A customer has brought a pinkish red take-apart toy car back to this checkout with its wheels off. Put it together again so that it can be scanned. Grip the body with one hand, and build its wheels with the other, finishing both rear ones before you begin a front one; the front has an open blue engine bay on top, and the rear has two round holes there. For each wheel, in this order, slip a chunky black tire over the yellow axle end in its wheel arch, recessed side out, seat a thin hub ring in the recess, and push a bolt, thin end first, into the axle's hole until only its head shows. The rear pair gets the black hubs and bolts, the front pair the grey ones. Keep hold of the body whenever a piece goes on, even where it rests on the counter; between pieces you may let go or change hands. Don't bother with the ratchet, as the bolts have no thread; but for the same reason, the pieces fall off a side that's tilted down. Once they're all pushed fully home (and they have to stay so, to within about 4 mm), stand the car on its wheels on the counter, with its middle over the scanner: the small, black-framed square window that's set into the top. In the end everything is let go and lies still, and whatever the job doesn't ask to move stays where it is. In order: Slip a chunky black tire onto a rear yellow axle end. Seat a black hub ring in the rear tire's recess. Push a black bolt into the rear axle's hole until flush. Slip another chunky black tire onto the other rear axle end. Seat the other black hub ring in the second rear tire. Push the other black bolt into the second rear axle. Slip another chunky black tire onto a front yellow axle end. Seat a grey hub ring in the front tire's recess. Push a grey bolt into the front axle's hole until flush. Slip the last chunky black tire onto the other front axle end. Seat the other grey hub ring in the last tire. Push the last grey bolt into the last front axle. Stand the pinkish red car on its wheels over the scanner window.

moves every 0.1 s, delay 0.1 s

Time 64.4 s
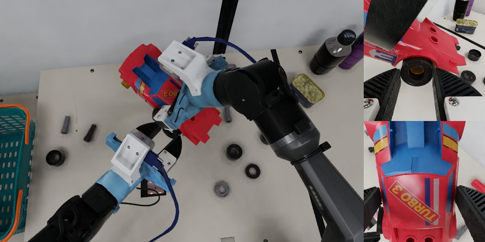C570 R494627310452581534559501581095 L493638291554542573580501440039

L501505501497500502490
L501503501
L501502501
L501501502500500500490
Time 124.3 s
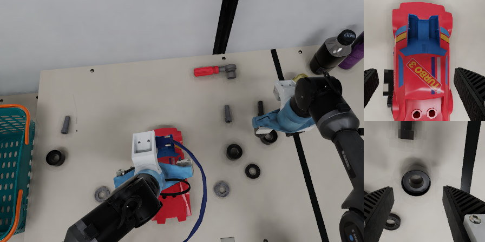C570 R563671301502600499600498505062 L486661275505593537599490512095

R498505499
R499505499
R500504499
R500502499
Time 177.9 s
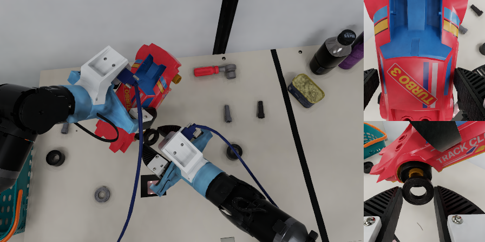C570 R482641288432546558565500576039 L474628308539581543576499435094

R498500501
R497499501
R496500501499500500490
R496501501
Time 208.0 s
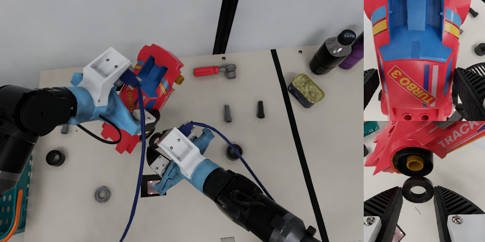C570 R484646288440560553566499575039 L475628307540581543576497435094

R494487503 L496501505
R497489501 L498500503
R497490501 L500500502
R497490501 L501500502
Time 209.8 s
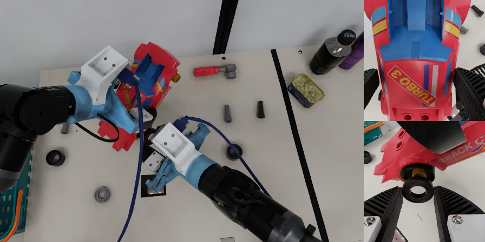C570 R481641289438558553565500576039 L474628308539581544576499435094

R496504503
R497506503
R497506504
R497506504
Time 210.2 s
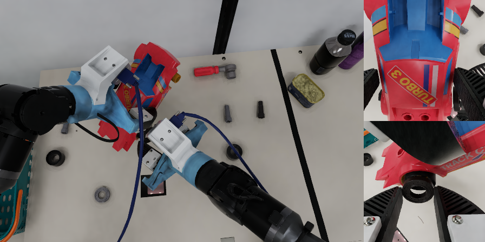C570 R480640290438559552565501576039 L474628308539581544576499435093

R497505504
R498505503
R498503503
R499501503
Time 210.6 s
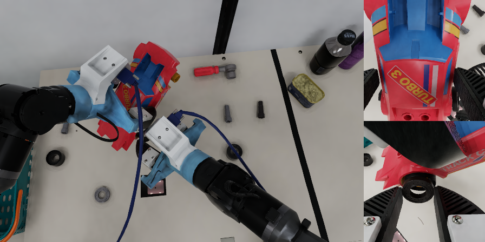C570 R480640290439559552565501576039 L473628308538581544576500435094

R499500503
R498499503
R498499503501500501490
R498502502502500502490
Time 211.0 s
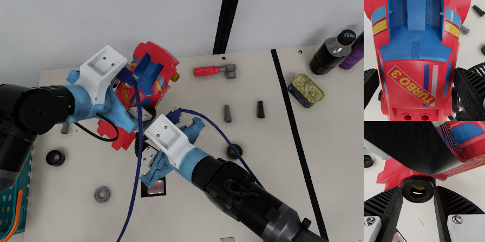C570 R479639290439559552565501576039 L473628308538581545576500435094

R498502503504500505490
R498502503506500507490
R498503503507500507490
R499504503507501508490 L501500498
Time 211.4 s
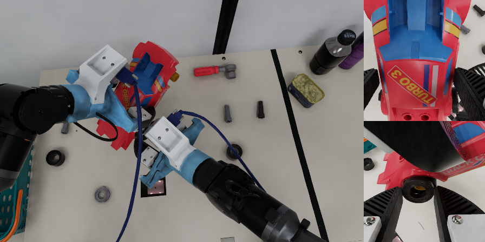C570 R478639291436554554565500576039 L473628308538581545576500435094

R499505503506500506490 L501500498
R500507503504500505490 L502500498
R500509502503500504490 L502500498
R499511501504500505490 L501500498
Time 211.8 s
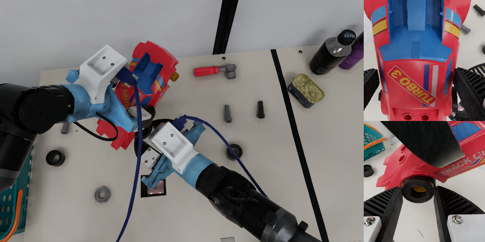C570 R478640291433546557565501576039 L473628309538581545576500435093

R500510502505500505490 L501500498
R500510504505500505490 L501500498
R500508504505500506490 L501500498
R500507505505501506490
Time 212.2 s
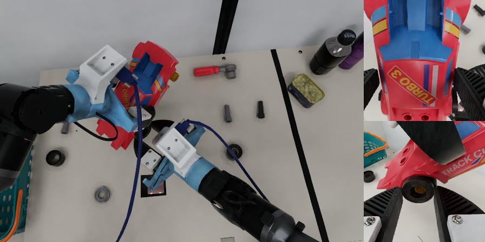C570 R478640291429538560565500576039 L473628309538581545576500435093

R501506504505501506490 L502500498
R501506504505501505490 L502500498
R501506504503501503490 L502500498
R501505503 L502500498
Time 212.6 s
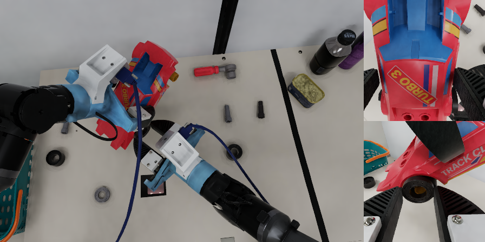C570 R477640292427531561564501576039 L473628309538581545576500435093

R501505503 L502500499
R501505503 L502500499
R501506503 L502500499
R501505503 L502500498
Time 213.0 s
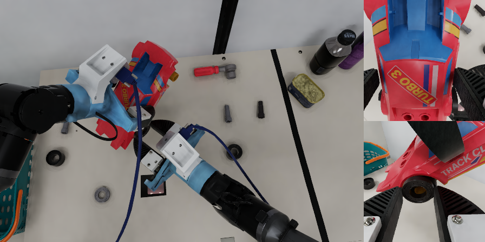C570 R477640292427530562565500576039 L473628309537581545576501435093

R502505502 L502500498
R502505501 L502500498
R502504501 L502500498
R502504501 L502500498
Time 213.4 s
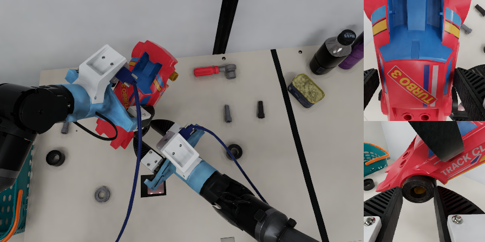C570 R477641292427529562565500576039 L472628309537581545576501436093

R501503501 L502500498
R501503500 L502500498
L501500498
hold
R503501497
R506501495
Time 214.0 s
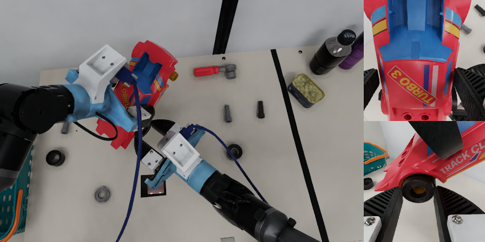C570 R478641292428530562565500576039 L473628309538581545576500436093

R509501493497500496490
R511498491495500494490
R513498491489500488490 L497500503
R514497491485500484490 L494500505
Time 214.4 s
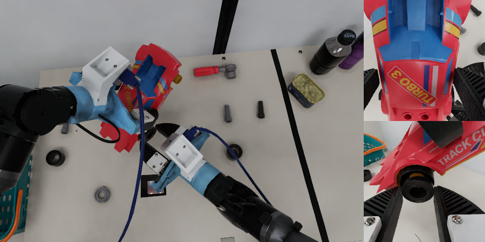C570 R482645290431540560566501575039 L475628307540581542576497435093

R512495493485501484490 L492500507
R511494494488500485490 L491501508502499502490
R500491496494498491490 L491501507502499502490
R490487497498496497490 L493501506
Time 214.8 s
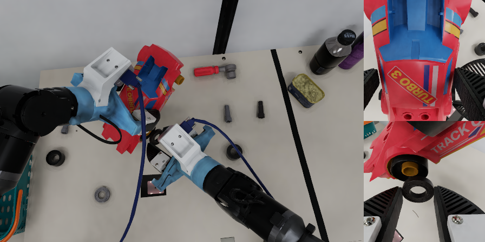C570 R485646289441561553567501574039 L476628306540581542576496435093

R489486499 L494501506
R491489498 L496500505
R495492497 L498500504
R496492497 L500500503
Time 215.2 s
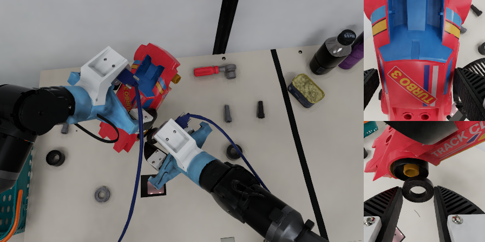C570 R484645290441561552566501575039 L474628307539581543576498435093

R496492497 L501500502
R496492497
R497492498
R498494498
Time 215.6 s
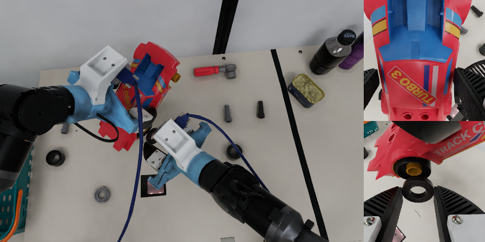C570 R483644290440561552566501575039 L474628308539581544576499435093

R499495499
R499496499
R500497499
R500498500
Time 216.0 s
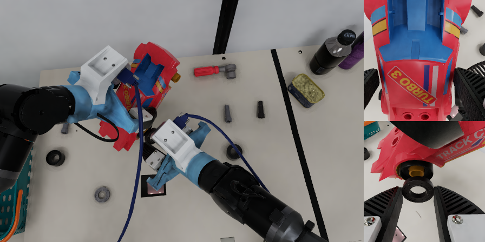C570 R483643289440561552565501576039 L474628308539581544576498435093

hold
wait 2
R499499501499501499490
R498499501
R497499502499501498490
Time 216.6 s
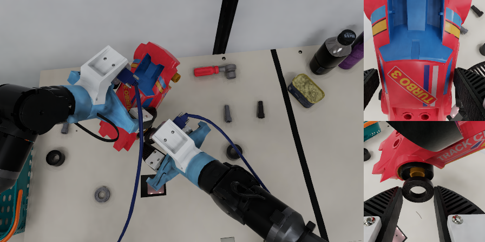C570 R482642289440561552566501575039 L474628308539581544576498435093

R497501502499500497490
R497503502499500497490
R497506502
R497506502
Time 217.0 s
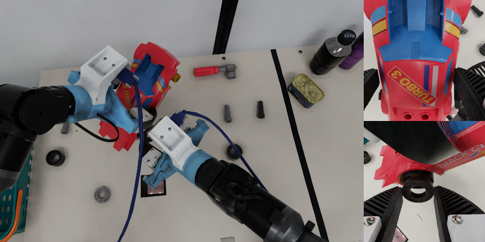C570 R481640290441561552566500575039 L474628308539581544576498435093

R498506502
R498505502
R498505502
R498504502
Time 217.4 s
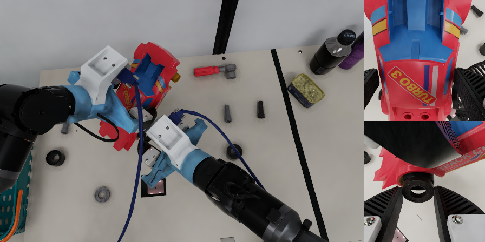C570 R481640290441562552566500575039 L474628308539581544576498435093

R498504502
R498504502
R498504502
R498504502
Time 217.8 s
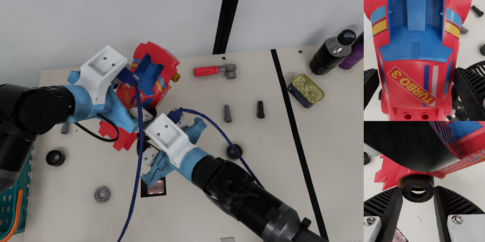C570 R480640291441562552566500575039 L474628308539581544576499435093

R498503502
R499504501
R499504501
R499505501
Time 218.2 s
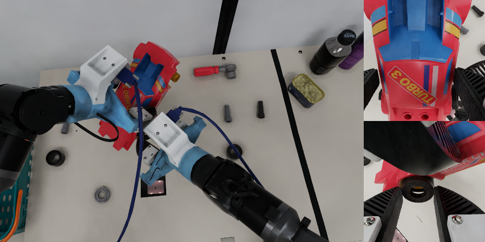C570 R480639291441562552567500575039 L474628308539581544576499435093

R499505501
R499505501
R500504500
R500503500
R500502500
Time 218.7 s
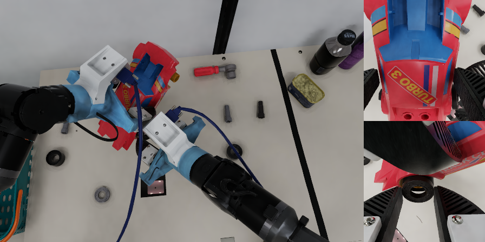C570 R480640291441562552566500575039 L473628308538581544576499435093

R500502500
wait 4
R501502500
R502502500
R502505500
R502507500
R501508501
R499508501
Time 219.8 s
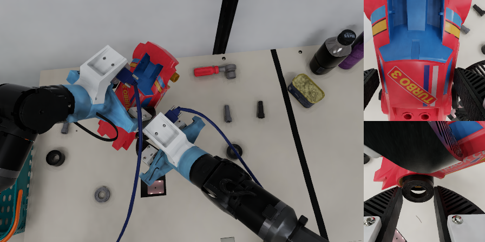C570 R480641291441562552566499575039 L473628308538581544576499435093

R499506501
R499505501 L502499499
R499503501 L502499499
R499502502 L502499499
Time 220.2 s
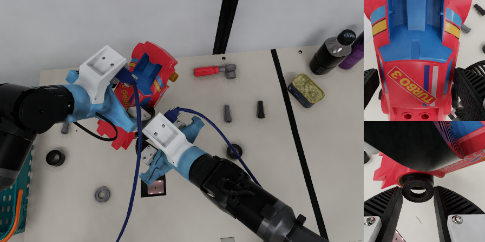C570 R479641291441562552566499575039 L473628309538581544576500435093

R499502502 L502499499
R499501502 L502499499
L502499499
L503499499
L502499499
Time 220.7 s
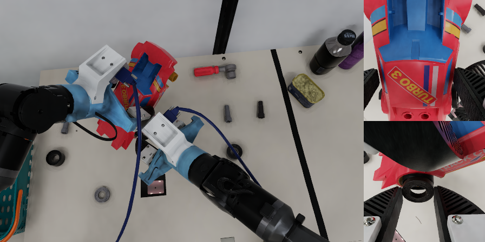C570 R479641292442562552566499575039 L472628309538581544576500436093

L502499499
L502499499
L502499499
L502499499
R500497501
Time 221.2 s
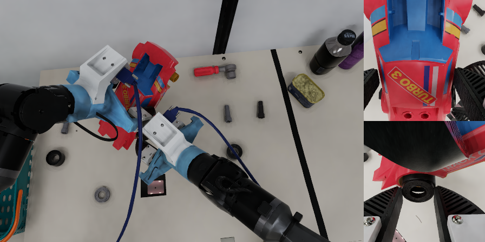C570 R479642292442563551566500575039 L473628308538581544576499435093

R500497501
R500497501
R500497501
R500498500
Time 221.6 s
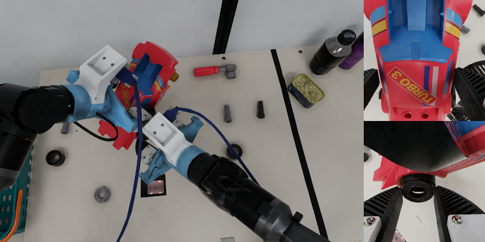C570 R479642292442563551566500575039 L473628308538581544576499435093

R500498500
R499496502501499502490
R499494503502499503490
R498495502503500504490
R498496502503500504490
R497497501504500505490 L500502499
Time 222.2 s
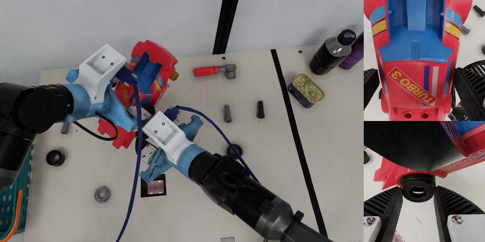C570 R479642292440562551566501575039 L473628309538581545576500435093

R498497501505500505490 L501502499
R498498501505500505490 L501502499
R498498501505500505490 L501502498
R497498501505500506490 L501502498
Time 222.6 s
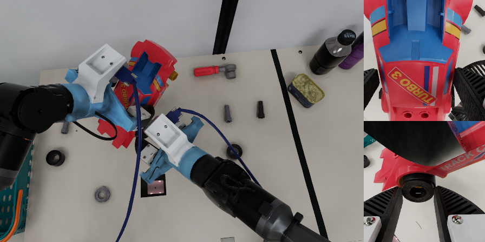C570 R478642293438557554566500575039 L472628309538581545576500436093

R497498500505500506490 L501502498
R498498500505500506490 L502502498
R498498500505499506490 L502501498
R497498500505499506490 L502501498
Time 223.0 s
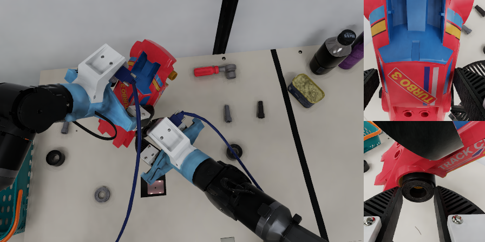C570 R478643293436551557566501575039 L472628309538581545577500436093

R497497500505499506490 L502501498
R497497500506499506490 L502501498
R497496501506499506490
R497496502506499506490
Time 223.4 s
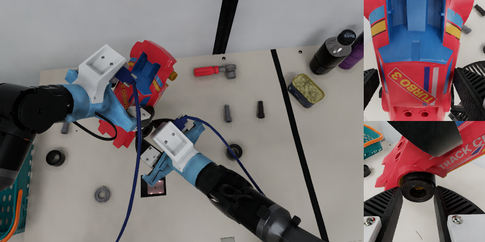C570 R478643293433545559566501575039 L472628309538581545576500436093

R497496502506499506490
R497496502506499505490
R497495502506499505490
R497495502505499504490
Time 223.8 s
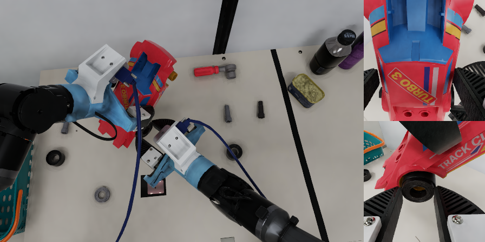C570 R478643293430539560566501575039 L472628309538581545576500436093

R497495502504499504490
R497495502504499503490
R497495501503499502490
R497495501
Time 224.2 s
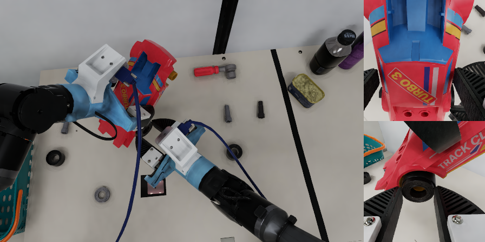C570 R478643293430537561566501575039 L472628309538581545577500436093

R497495501
R497495501
R497495501
R497495501
R498495501
R498495500
R497495500
R497495501
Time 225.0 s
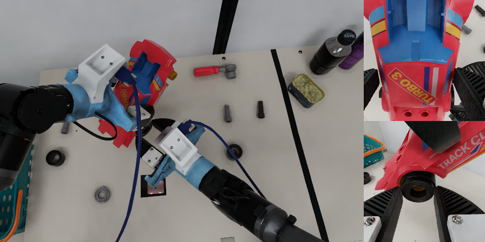C570 R478643293429536561566501576039 L472628309538581545577500436093

R498495501
R498495500
R499495500499500498490
R500496500496500495490
R500496498492500491490
R500495497489500488490 L501501498
R500493497490500490490 L501501498
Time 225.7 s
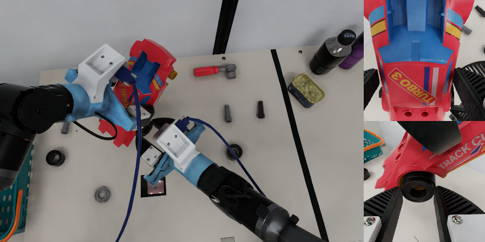C570 R478643294433546558566500575039 L472628309538581546577501436093

R500492498493500492490 L501501498
R499491499497499496490 L501501498
R498490499 L501501498
R497491500502499503490 L500501498
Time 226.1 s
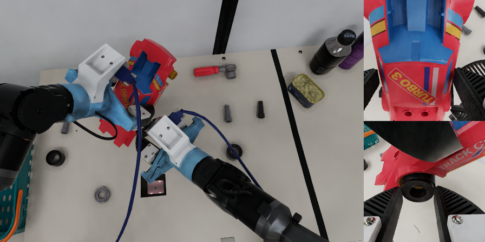C570 R479643293438555555566500575039 L473628309538581545577500436093

R496491500505499506490
R496493501506499507490
R496496501505500506490
R496497501505500506490
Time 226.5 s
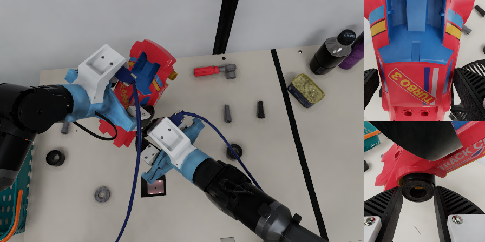C570 R479643293436552557566500575039 L472628309538581545577500436093

R497499501505499506490
R497499502506499507490
R497498502507499508490
R496496502508499509490
